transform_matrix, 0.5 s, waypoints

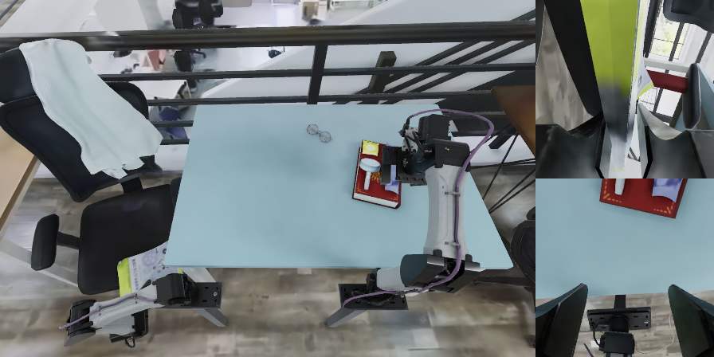R 271 -341 276, 47 -3 -88, -6 -100 0, 82. L 92 557 -276, 90 34 -27, 24 13 96, 23. Camera -181 30 974, 55 1 -84, 1 -100 -1
right matrix: 0.881 -0.063 0.469 0.271 -0.057 -0.998 -0.028 -0.341 0.470 -0.002 -0.883 0.276; gripper: 0.082
left matrix: -0.360 0.240 0.901 0.092 0.932 0.134 0.337 0.557 -0.040 0.962 -0.272 -0.276; gripper: 0.023

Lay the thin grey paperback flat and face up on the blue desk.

right matrix: 0.880 -0.064 0.470 0.271 -0.057 -0.998 -0.029 -0.341 0.471 -0.001 -0.882 0.276; gripper: 0.083
left matrix: -0.363 0.266 0.893 0.098 0.932 0.111 0.346 0.578 -0.007 0.957 -0.289 -0.157; gripper: 0.000
